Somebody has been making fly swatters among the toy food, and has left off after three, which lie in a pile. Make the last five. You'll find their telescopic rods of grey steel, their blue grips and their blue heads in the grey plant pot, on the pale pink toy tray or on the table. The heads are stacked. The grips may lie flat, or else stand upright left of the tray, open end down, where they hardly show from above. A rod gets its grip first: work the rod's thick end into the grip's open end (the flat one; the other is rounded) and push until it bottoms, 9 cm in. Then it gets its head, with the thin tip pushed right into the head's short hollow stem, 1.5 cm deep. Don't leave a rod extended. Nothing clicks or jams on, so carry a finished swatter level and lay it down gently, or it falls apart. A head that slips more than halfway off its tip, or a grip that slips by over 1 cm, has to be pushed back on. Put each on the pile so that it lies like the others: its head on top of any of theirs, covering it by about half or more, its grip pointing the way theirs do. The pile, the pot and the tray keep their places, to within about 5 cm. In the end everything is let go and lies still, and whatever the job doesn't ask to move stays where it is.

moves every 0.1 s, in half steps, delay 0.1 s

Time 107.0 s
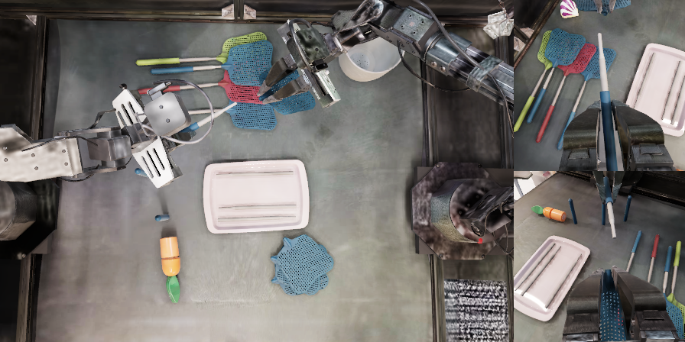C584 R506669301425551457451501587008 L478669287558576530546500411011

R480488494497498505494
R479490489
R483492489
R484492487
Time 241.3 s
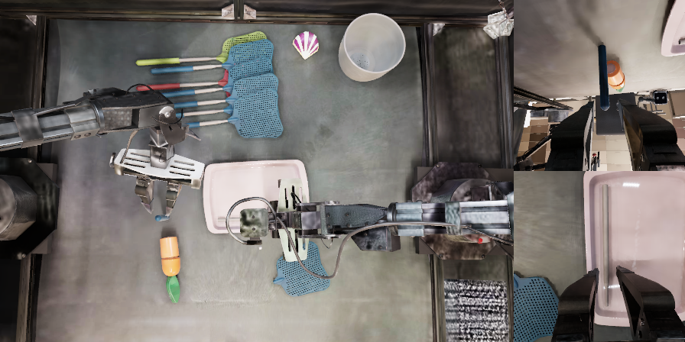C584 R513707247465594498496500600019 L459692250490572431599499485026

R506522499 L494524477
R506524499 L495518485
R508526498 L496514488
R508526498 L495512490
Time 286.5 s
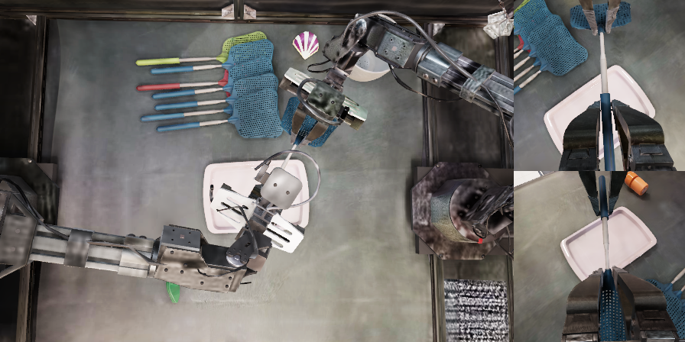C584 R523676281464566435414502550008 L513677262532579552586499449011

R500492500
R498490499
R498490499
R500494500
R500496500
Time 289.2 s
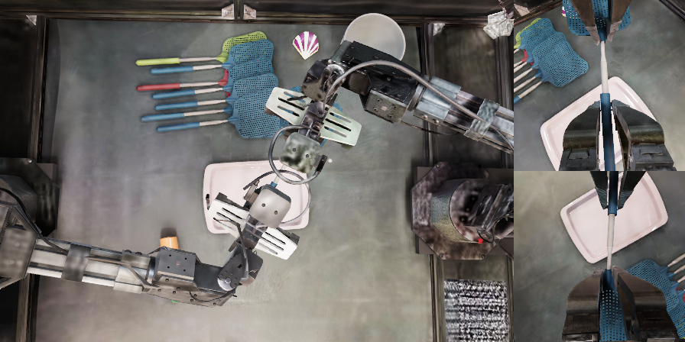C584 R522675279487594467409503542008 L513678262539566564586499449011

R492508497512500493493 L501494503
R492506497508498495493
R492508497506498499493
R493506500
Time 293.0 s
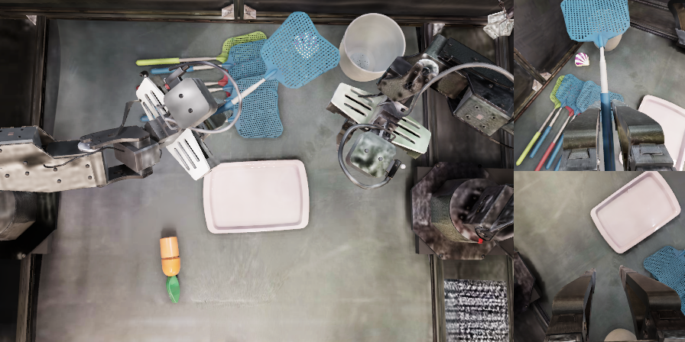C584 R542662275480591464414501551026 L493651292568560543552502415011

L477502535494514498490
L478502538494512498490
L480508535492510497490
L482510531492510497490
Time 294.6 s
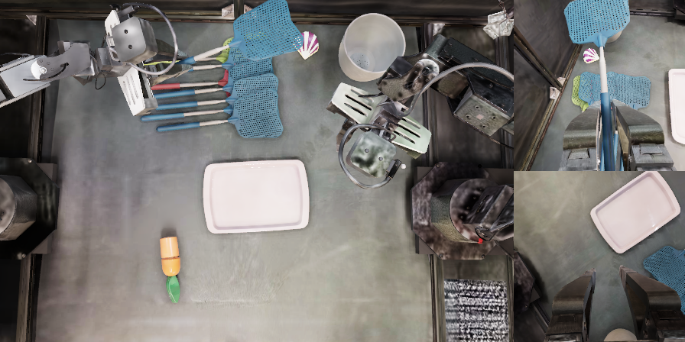C584 R542661275480591464414501551026 L477663315579557524525506403011

L483590527487504498490
L483596527487504498490
L488574518487500498490
L489576514485500497490
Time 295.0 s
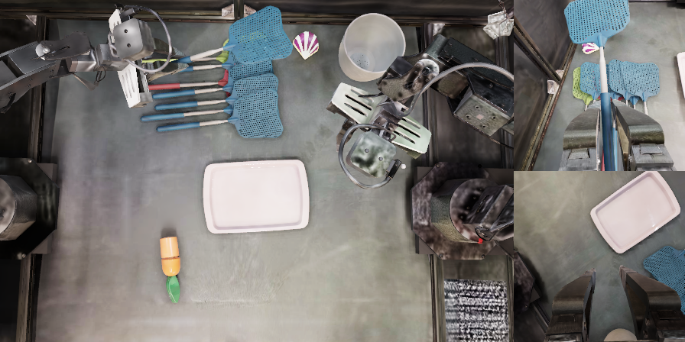C584 R542661275480591464414501551026 L474674320580556520520506402011

L491586513488506497490
L489590514488506497490
L487586513488502497490
L490580508489502498490
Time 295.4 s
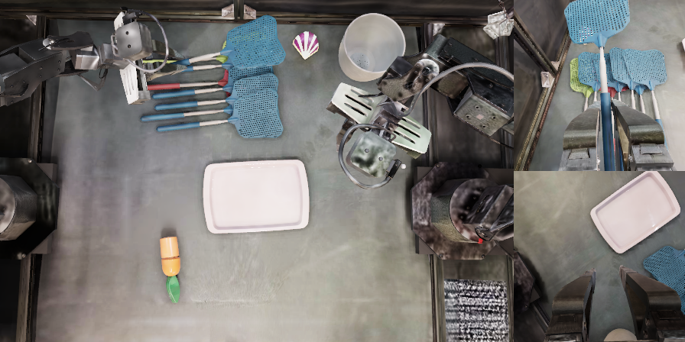C584 R542661275480591464414501551026 L472685322582555515514506401011

L493574503488502500490
L494564501488502500490
L494554501489500498490
L497540501489498498490
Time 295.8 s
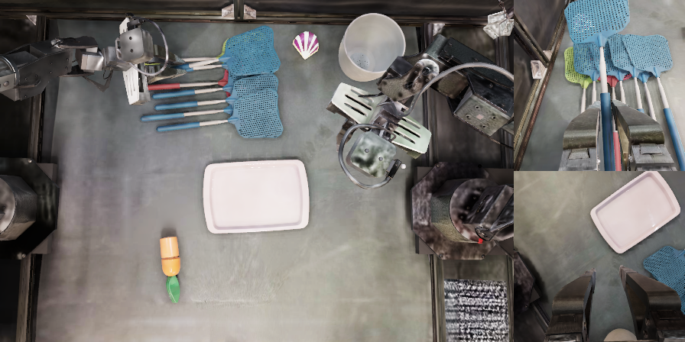C584 R542661275480591464414501551026 L471694323583555511510505401011

L498536499489498498490
L499536497491498499490
L500534500491498499490
L500534500491498499490
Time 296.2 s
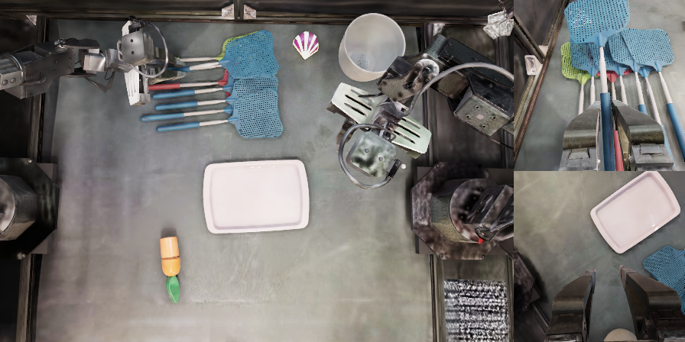C584 R542661275480591464414501551026 L471697323583555509508504400011

L499534502491498499490
L501530503494498498490
L501524503494496498490
L502518504492496497490
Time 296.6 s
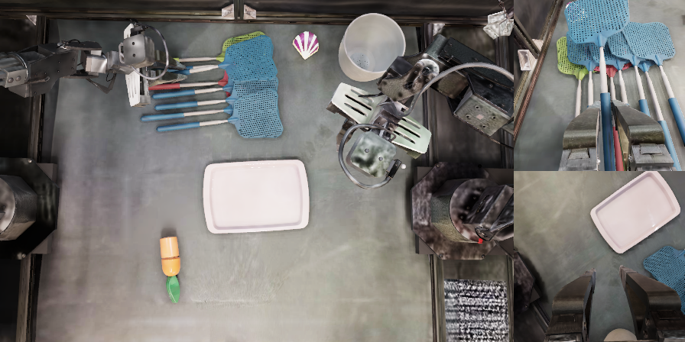C584 R542661275480591464414501551026 L470700323583555508507504400011

L502514501492496497490
L502514501494496498490
L502514501494496498490
L502514501493496500490
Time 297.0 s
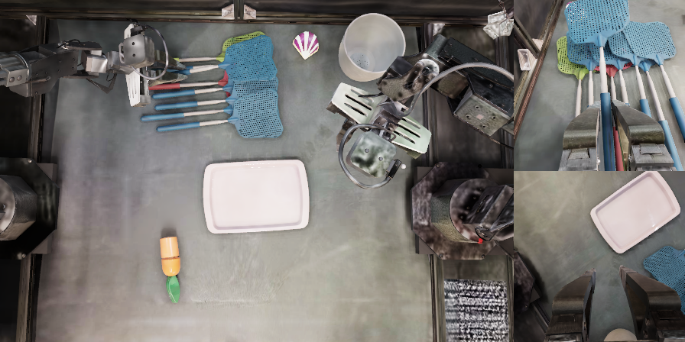C584 R542661275480591464414501551026 L470701323583555508508502400011

L502510501494498498490
L500506500
hold
hold
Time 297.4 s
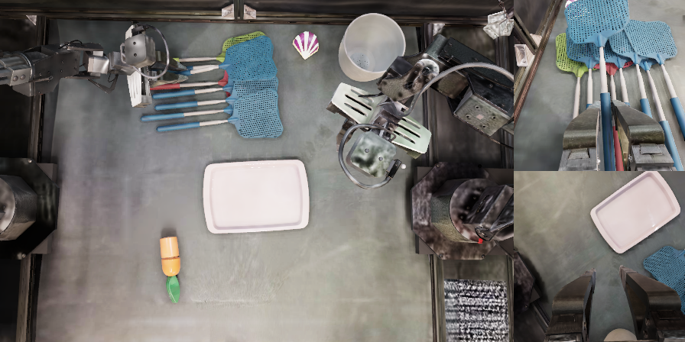C584 R542661275480591464414501551026 L471702323584554507508500400011

hold
hold
L499508502501500503490
L499516502500500507490
L501528503499500509490
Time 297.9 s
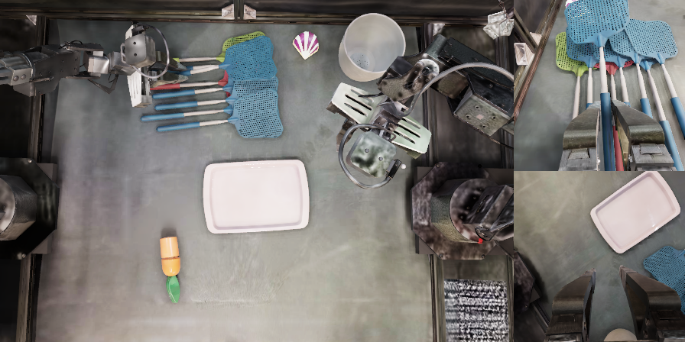C584 R542661275480591464414501551026 L470703324583556507509500400011

L502536501500500512490
L503534499499502509490
L505530496501504506490
L504522493
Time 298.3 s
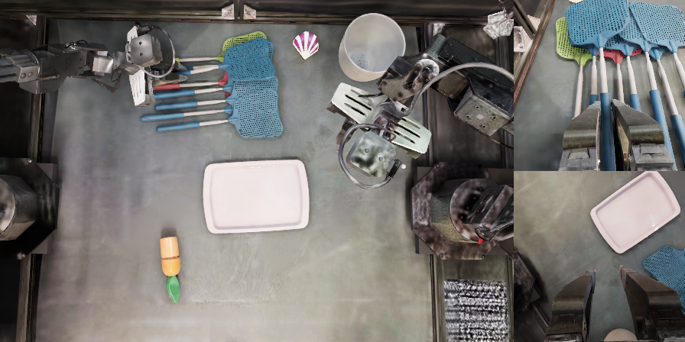C584 R542661275480591464414501551026 L470709325580559508510500400011

L503518492
L501516491
L501510491
L501506491501502503514
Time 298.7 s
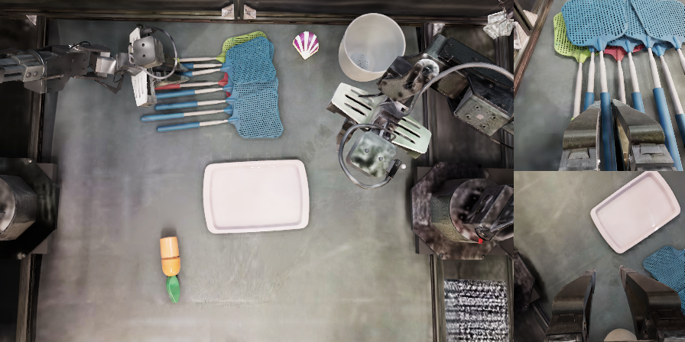C584 R542661275480591464414501551026 L470710326580559508510500400011

L501504491501502503507
L504504491
L502504489
L502504489
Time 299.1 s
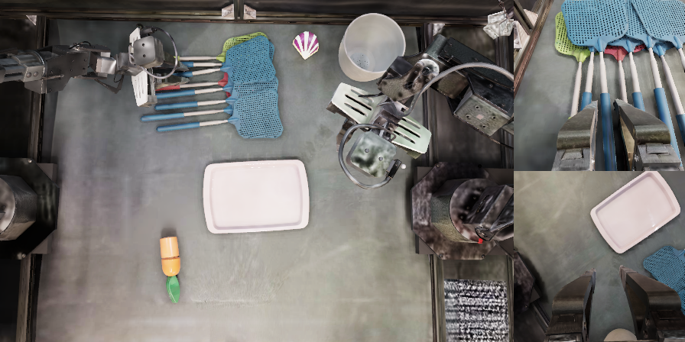C584 R542661275480591464414501551026 L470710326580559508510500400018

L502504489
L501502491
L501490491
L502474494
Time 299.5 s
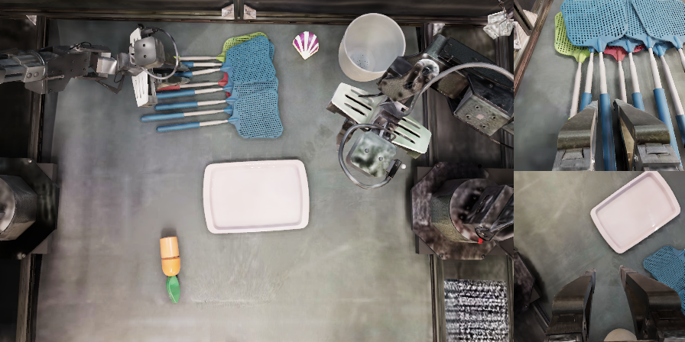C584 R542661275480591464414501551026 L470710325579560508509501400018

L494446494
L487420501
L487426506
L480426509502498497540
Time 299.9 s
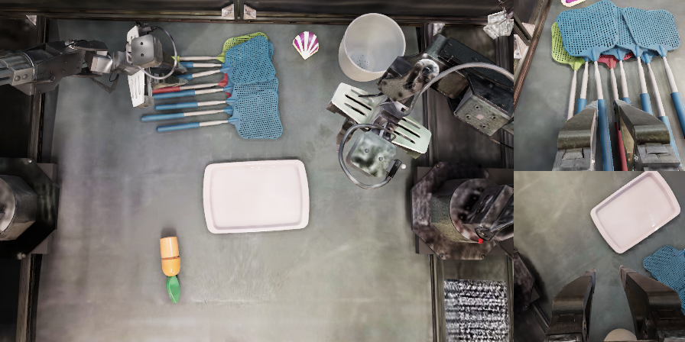C584 R542661275480591464414501551026 L470701323579561506507500400018

L470424509501498498540
L466414511502496497534
L465418513502496497515
L469428511501496498505
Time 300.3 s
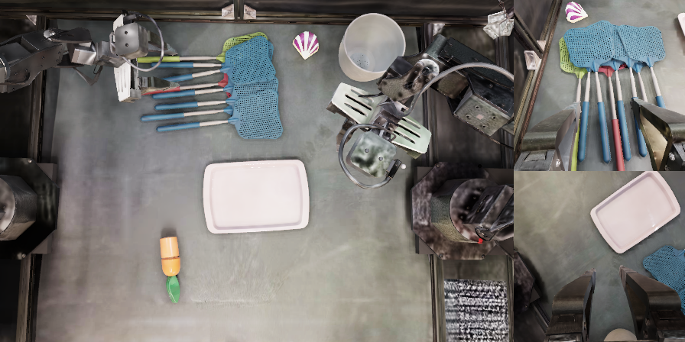C584 R542661275480591464414501551026 L466689322579561506507500400064

L474438511
L480446513
L485452516
L488462518502496497500
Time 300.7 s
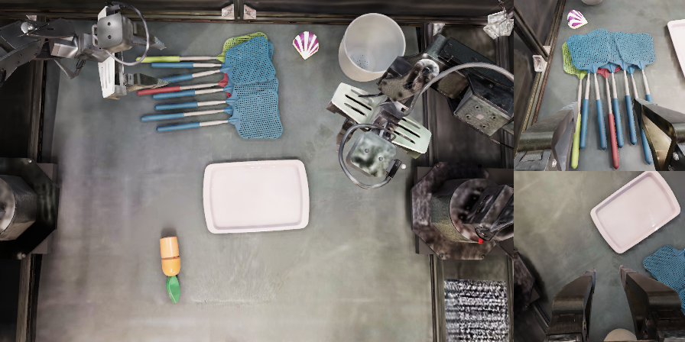C584 R542661275480591464414501551026 L463682321579562505507499400064

L489466521502496497500
L491466521502496497500
L490466522502494497500
L490466522503494495500
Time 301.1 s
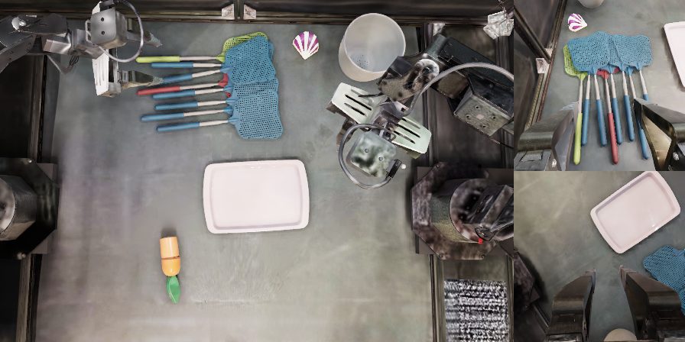C584 R542661275480591464414501551026 L462679321579562504506499400064

L489468521502494497500
L490468520502494497500
L491472521502494497500
L494478520501494496500
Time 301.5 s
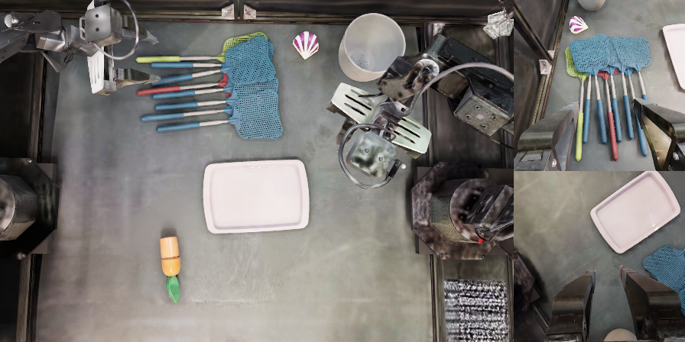C584 R542661275480591464414501551026 L461676321579562505506500400064

L496480521501494496500
L496482521502494497500
L496484521502494497500
L496482521502494497500
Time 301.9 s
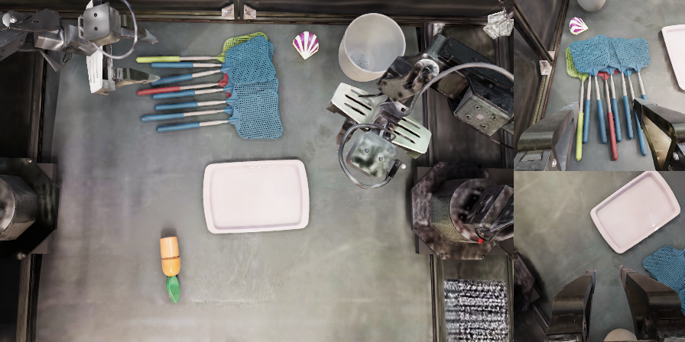C584 R542661275480591464414501551026 L461675321579561505506500400064

L495488516
L498492511
L499496504
hold
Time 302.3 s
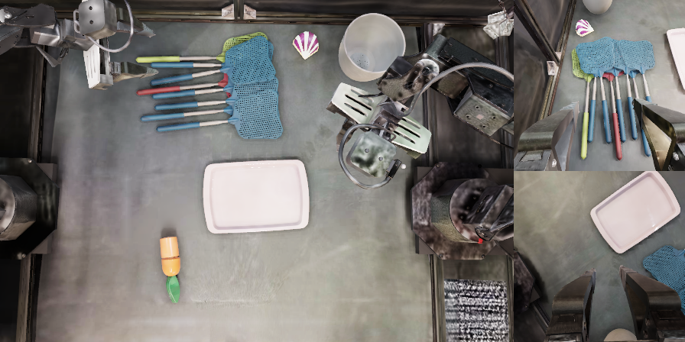C584 R542661275480591464414501551026 L460674323579560507508501400064

hold
hold
hold
hold
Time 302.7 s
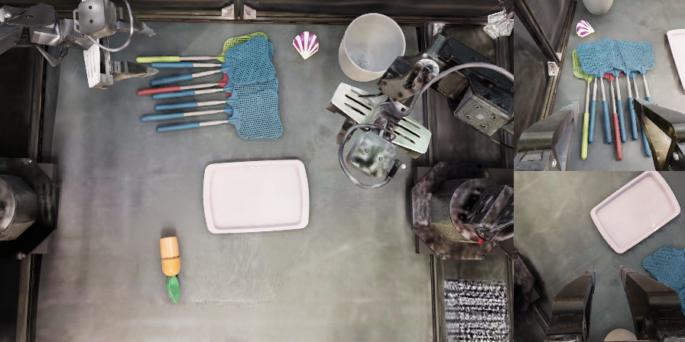C584 R542661275480591464414501551026 L460674323579560507508501400064

hold
hold
hold
hold
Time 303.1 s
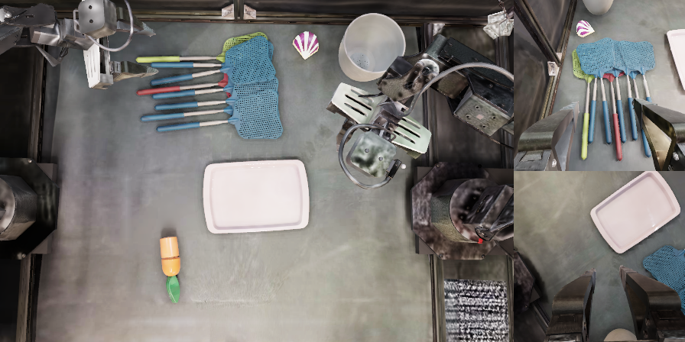C584 R542661275480591464414501551026 L460674323579560507509500400064

hold
hold
hold
hold
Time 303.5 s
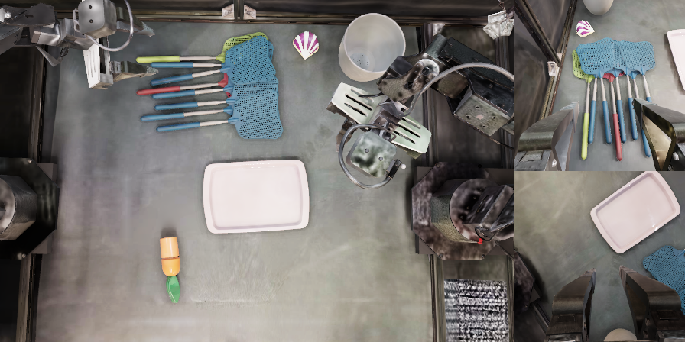C584 R542661275480591464414501551026 L460674323579560507509500400064

done
